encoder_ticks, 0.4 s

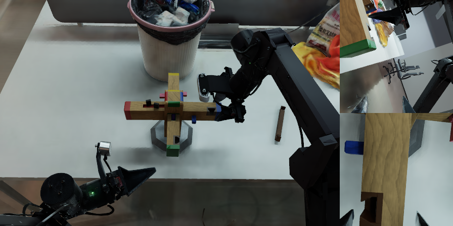R joints 16 131 135 -87 -20 -75, 432 -107 141, -3 35 -94, 100 6 0, 58. L joints -32 80 8 73 32 -70, 230 61 159, 46 -89 0, -27 -14 95, 31. Camera -2 12 716, 58 2 -81, 6 -100 2
2234,3535,3586,1061,1818,1191,58,1686,2959,2137,2875,2407,1248,31

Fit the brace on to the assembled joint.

2199,3407,3411,1170,1816,1262,59,1549,2932,2152,2835,2305,1467,30
